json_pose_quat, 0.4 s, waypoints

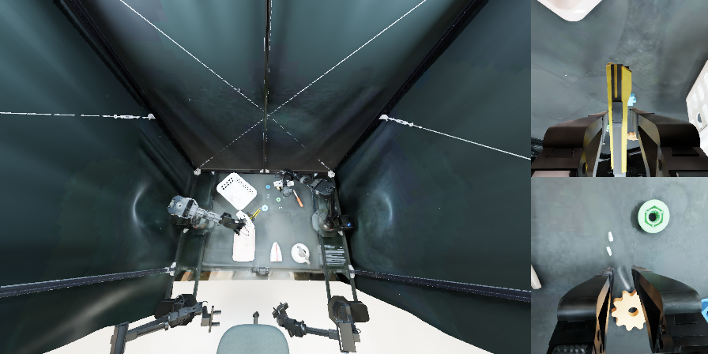R 238 -151 43, -33 0 -94, -8 100 3, 16. L 18 73 107, 41 -40 -82, 70 71 0, 20. Camera -241 1 1259, 45 -1 -89, 1 -100 2
{"right": {"position": [0.238, -0.151, 0.043], "rotation": [0.168, 0.044, -0.985, -0.006], "gripper": 0.016}, "left": {"position": [0.018, 0.073, 0.107], "rotation": [0.277, 0.361, 0.883, -0.115], "gripper": 0.020}}

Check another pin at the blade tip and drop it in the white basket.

{"right": {"position": [0.214, -0.174, 0.005], "rotation": [0.232, 0.056, -0.971, 0.022]}, "left": {"gripper": 0.000}}
